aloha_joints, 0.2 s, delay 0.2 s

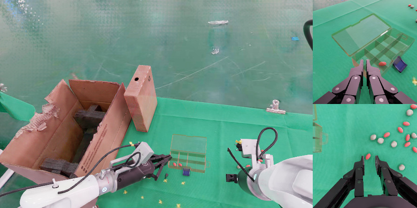R joints 81 -73 -82 78 -139 -70 148, 503 -113 40, 38 3 -93, 9 -100 1, 22. L joints -46 64 20 -35 64 45 21, 532 140 40, 64 -57 -52, -67 -75 0, 4. Camera 227 28 725, 62 24 -75, 22 -97 -12
[-0.806, 1.123, 0.343, -0.604, 1.120, 0.794, 0.365, 0.05, 1.420, -1.274, -1.425, 1.355, -2.431, -1.216, 2.592, 0.23]

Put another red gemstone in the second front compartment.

[-0.803, 1.122, 0.352, -0.608, 1.129, 0.783, 0.355, 0.03, 1.389, -1.299, -1.426, 1.250, -2.441, -1.136, 2.552, 0.24]
